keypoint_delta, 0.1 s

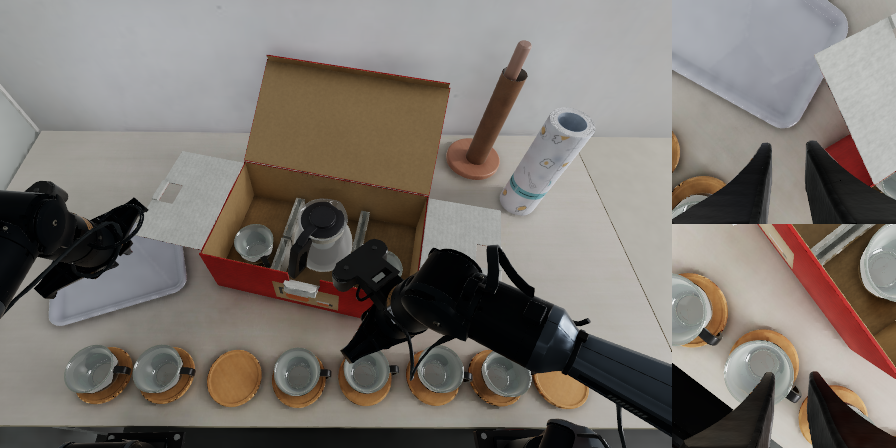R 71 544 180, -16 97 19, 78 0 62, 19. L -330 512 274, -14 93 34, 64 -18 75, 19. Camera 718, 1 84 54, 100 -1 0

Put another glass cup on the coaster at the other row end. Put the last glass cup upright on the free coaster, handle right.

R510498537503499516520498506 L552494530540501495512499516
